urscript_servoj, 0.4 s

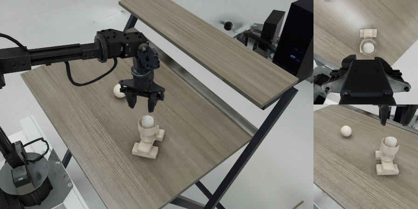R joints -9 -3 12 0 80 -48, 281 -43 157, 0 0 -100, 63 -78 1, 38. Camera 28 -466 657, 40 57 -72, 82 -57 0
servoj([-0.1586, -0.0605, 0.2141, -0.0051, 1.3999, -0.8327])
rq_move(80)

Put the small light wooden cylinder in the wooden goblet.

halt
